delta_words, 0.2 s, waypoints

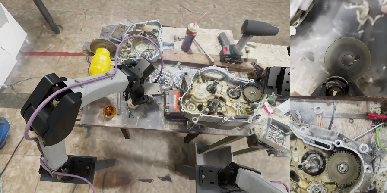R 369 413 202, 1 88 48, 100 2 -6, 90. L -8 699 258, 25 97 3, 18 -1 -98, 19. Camera 723, 0 93 35, 100 0 0

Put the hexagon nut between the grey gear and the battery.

L right 22 up 31 near 63 ccw 29 tipleft 1 close 19
